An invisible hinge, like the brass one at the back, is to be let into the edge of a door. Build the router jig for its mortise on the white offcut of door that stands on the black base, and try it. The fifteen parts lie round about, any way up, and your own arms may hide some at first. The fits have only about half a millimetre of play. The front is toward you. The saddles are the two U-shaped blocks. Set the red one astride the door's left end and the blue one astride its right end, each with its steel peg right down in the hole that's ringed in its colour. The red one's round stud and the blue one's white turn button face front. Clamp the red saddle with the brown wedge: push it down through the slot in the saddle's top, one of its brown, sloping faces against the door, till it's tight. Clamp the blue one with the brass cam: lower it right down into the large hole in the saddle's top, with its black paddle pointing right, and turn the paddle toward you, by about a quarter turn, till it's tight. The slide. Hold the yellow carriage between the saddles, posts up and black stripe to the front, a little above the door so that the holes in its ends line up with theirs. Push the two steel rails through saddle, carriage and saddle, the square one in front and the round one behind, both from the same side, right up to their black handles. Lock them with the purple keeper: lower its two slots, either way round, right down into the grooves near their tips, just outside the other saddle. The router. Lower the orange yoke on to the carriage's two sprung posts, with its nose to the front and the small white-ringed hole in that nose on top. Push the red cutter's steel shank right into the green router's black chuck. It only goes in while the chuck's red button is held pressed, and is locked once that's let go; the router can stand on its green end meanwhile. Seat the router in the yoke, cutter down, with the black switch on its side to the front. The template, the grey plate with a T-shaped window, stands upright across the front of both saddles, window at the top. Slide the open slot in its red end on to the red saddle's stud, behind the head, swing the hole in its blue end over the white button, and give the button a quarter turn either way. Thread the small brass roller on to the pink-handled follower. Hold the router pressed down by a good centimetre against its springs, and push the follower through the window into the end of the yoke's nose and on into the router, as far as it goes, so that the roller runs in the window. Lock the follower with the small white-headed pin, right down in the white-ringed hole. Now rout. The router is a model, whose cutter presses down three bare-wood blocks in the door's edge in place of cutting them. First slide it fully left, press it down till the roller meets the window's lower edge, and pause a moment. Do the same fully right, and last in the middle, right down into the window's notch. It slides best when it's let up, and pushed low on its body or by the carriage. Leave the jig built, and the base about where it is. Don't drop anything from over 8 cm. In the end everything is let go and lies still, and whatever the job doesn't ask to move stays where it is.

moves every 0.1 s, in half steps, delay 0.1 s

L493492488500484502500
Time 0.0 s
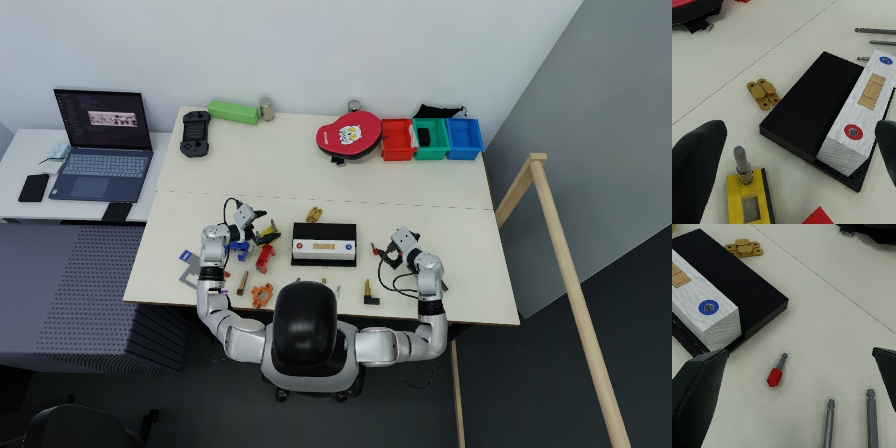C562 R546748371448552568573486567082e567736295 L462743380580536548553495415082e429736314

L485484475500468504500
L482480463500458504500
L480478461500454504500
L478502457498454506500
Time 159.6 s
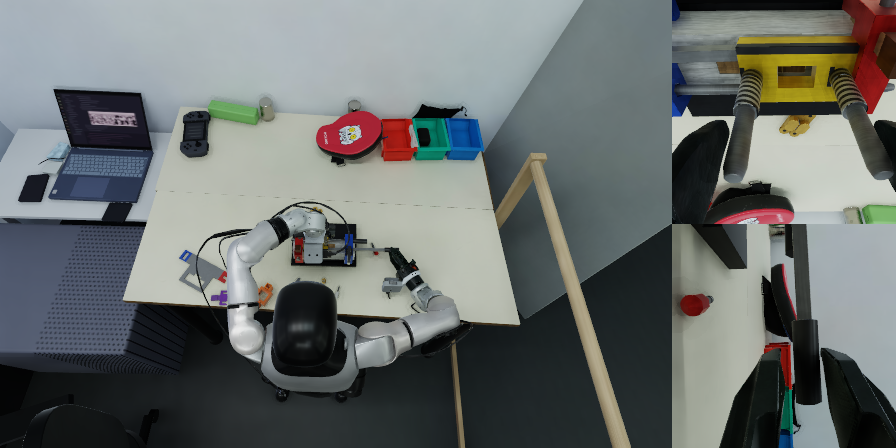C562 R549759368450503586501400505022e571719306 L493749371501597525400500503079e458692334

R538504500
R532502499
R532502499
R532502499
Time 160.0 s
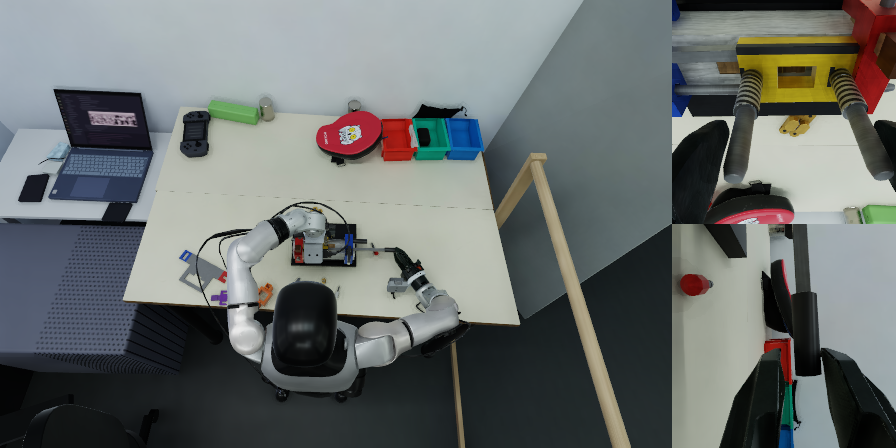C562 R553759368450503586502400505022e571719306 L493749371501597525400500503079e458692334

R532502499
R530502499
R524502499
R518502499
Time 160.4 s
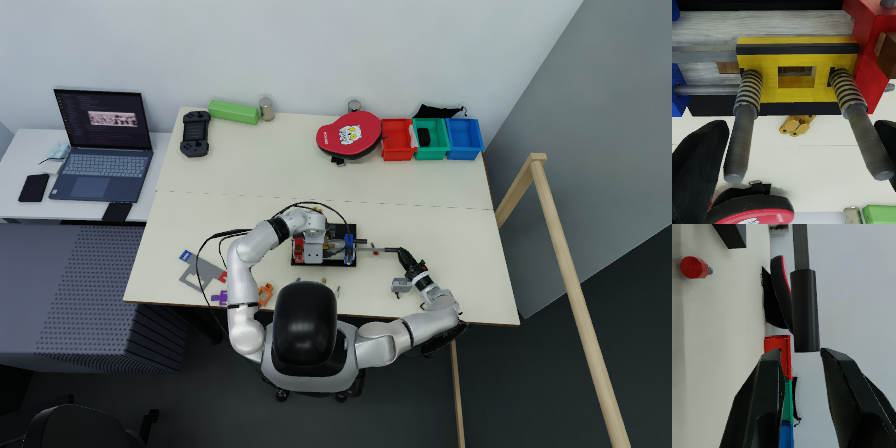C562 R556759368450503586502400505022e570720306 L493749371501597525400500503079e458692334

R514502499
R512502499
R512502499
R514502499
R512502499
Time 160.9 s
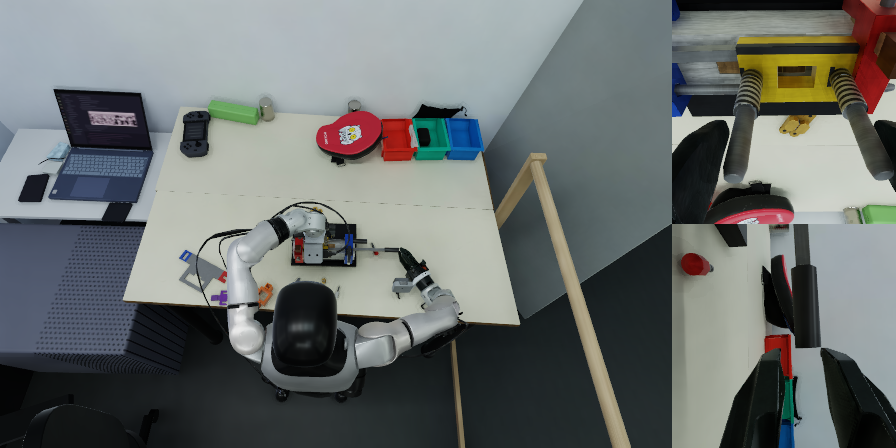C562 R556759368450504586501400505022e570721306 L493749371501597525400500503079e458692334

R508500500
R504500500
hold
hold
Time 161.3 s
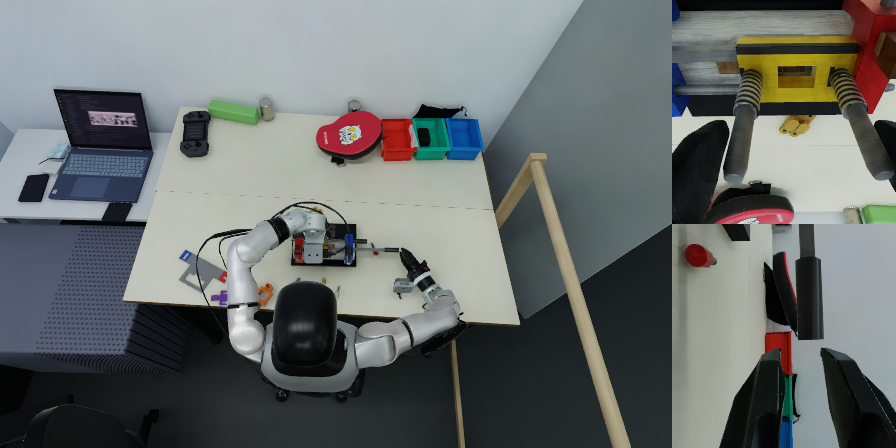C562 R557760368450504587500400505022e570721306 L493749371501597525400500503079e458692334

R500498500500502500478
R498498500500502500478
R492500500500500502491
R488500503
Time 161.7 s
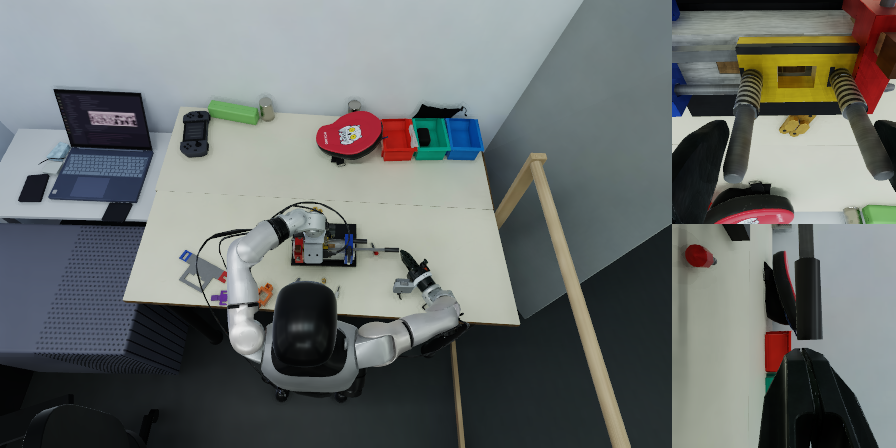C562 R557760367451504587500400505000e571720306 L493749371501597525400500503079e458692334

R484500503
R480500503
R482498503
R478498503
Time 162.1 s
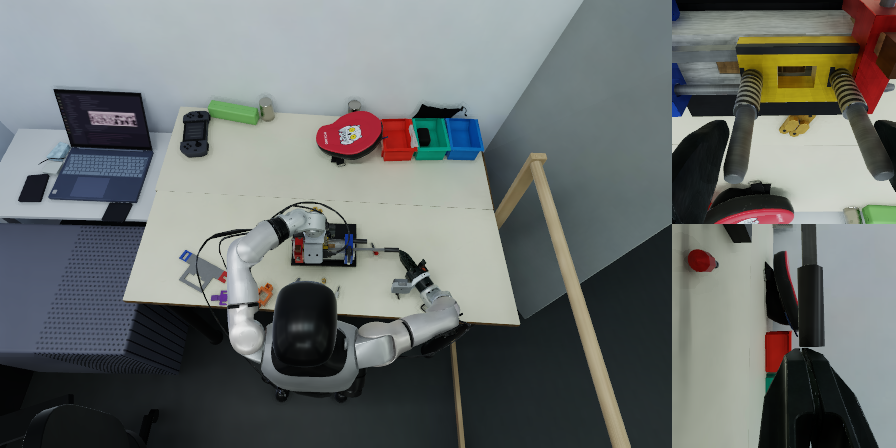C562 R556760367452505587499400505000e571720306 L493749371501597525400500503079e458692334

R474496503
R474496503
R474496503
R470496503
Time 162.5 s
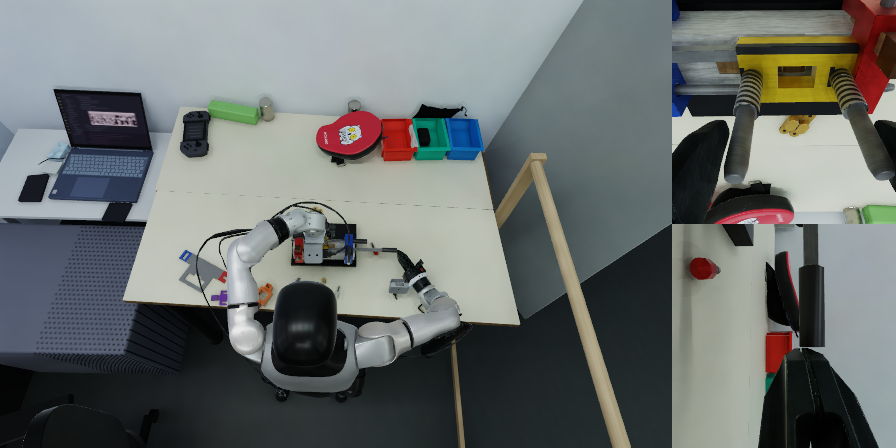C562 R554760367452505588498400505000e571719305 L493749371501597525400500503079e458692334

R472496505
R474496505
R474496505
R474494503
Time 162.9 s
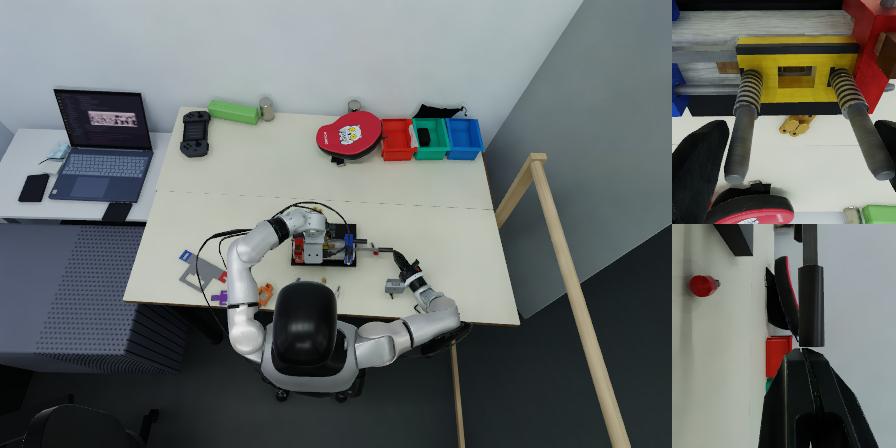C562 R551760367452505588498400505000e571718305 L493749371501597525400500503079e458692334

R474494503
R472494503
R472494505
R472494505
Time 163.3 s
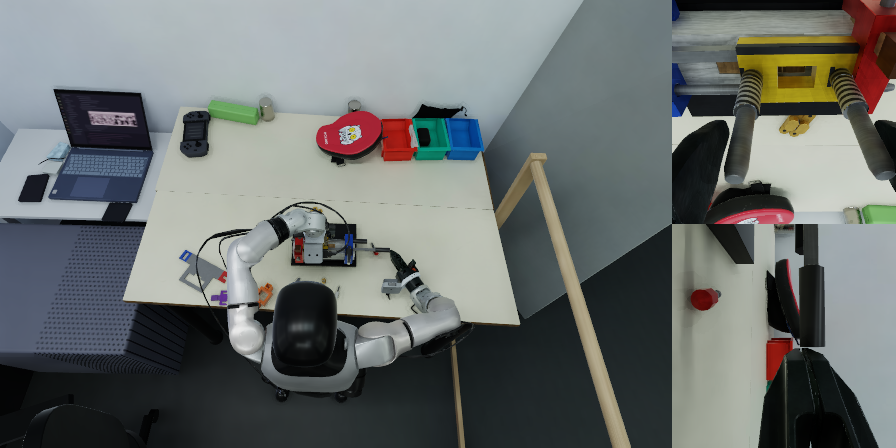C562 R549760367452505588498400505000e571718305 L493749371501597525400500503079e458692334

R470492503
R470492503
R470494503
R470494503
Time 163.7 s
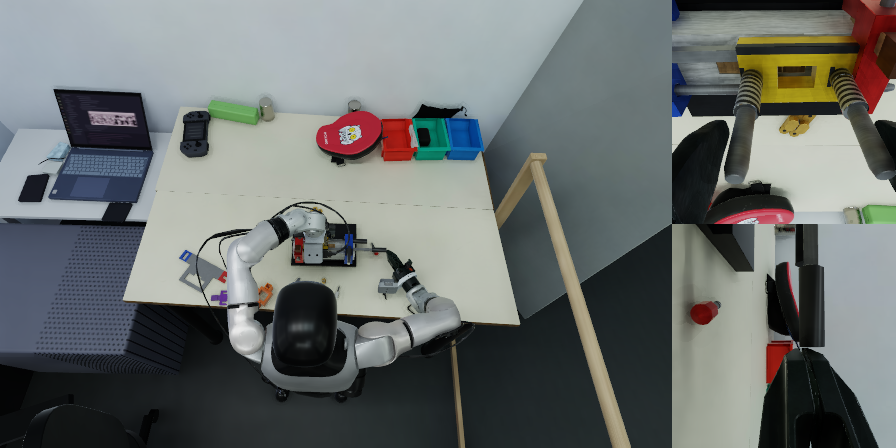C562 R547760367452505588498400505000e571718305 L493749371501597525400500503079e458692334

R470492503
R468492503500496504500
R466494504
R468494503500496504500
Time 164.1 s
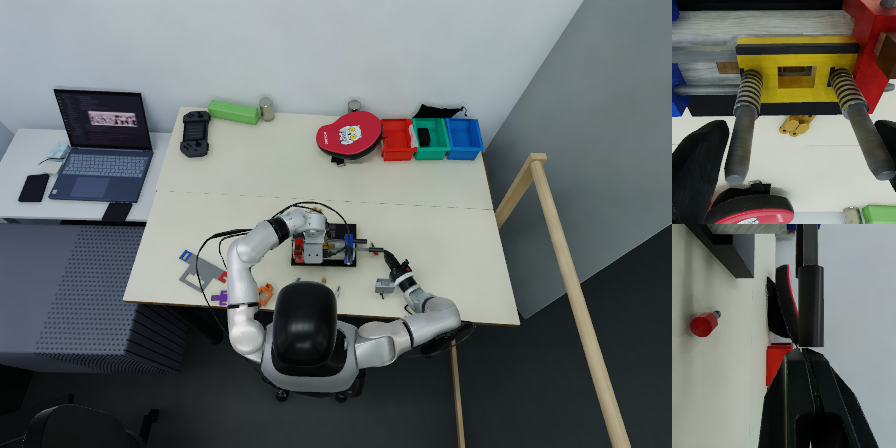C562 R545760368453506588498400505000e571718305 L493749371501597525400500503079e458692334

R470494503502496506500
R468494503500496506500
R468492503502496506500
R468492503500496504500
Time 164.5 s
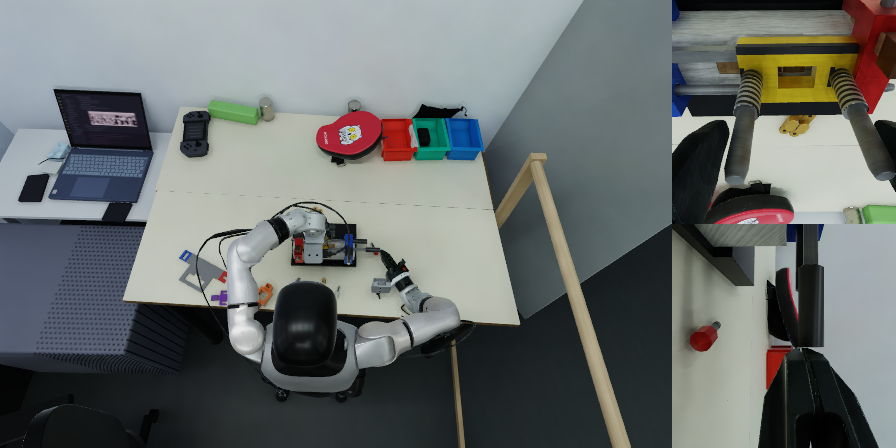C562 R542760368453506588498400505000e571718306 L493749371501597525400500503079e458692334

R466492504502496506500
R462492502500494506500
R468492503502496504500
R468492501
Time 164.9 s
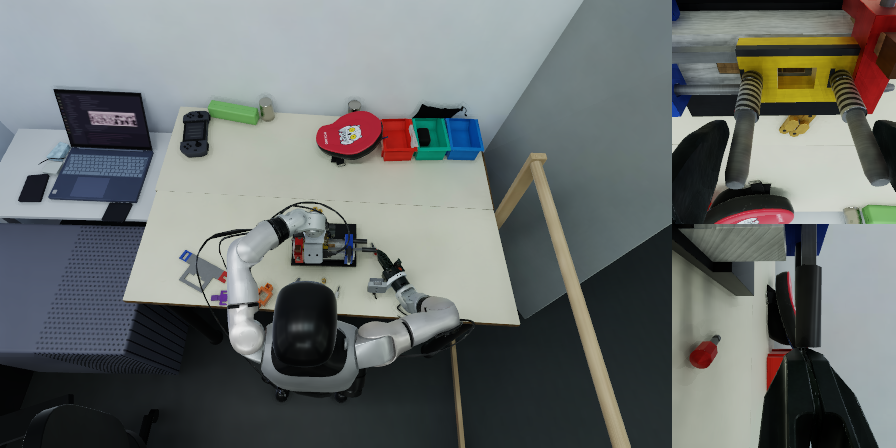C562 R539760368453506588498400506000e571718306 L493749371501597525400500503079e458692334

R470492503
R468494501500496506500
R468494503500496506500
R468494501500496504500
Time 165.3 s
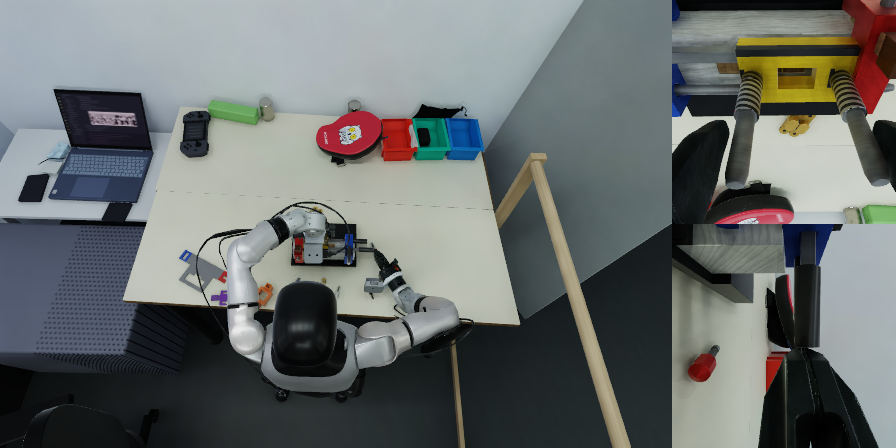C562 R536760368453506588498400505000e571719307 L493749371501597525400500503079e458692334

R468494501502496504500
R466492502502496504500
R466492502502496506500
R470492501500496506500
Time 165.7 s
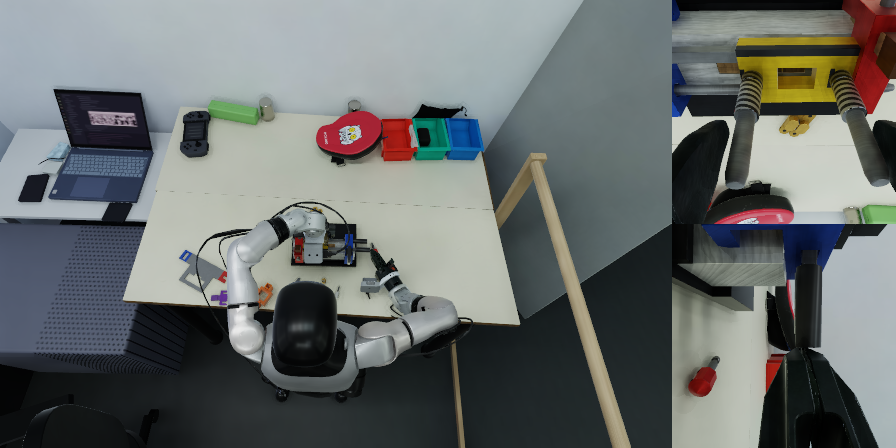C562 R534760368453506588498400505000e570719307 L493749371501597525400500503079e458692334

R476492501500496506500
R480492501500496504500
R482492501502496504500
R482492501502494504500
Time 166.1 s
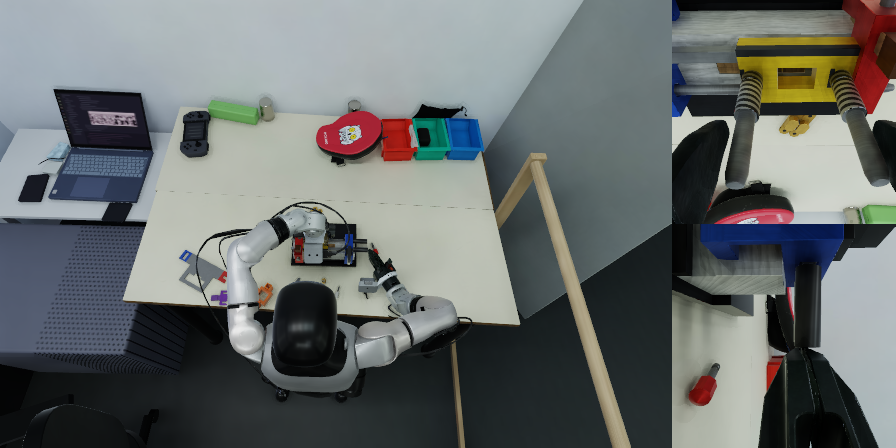C562 R533760368453506588498400505000e570720307 L493749371501597525400500503079e458692334

R482492503502494504500
R486494501
R486494501
R488494501
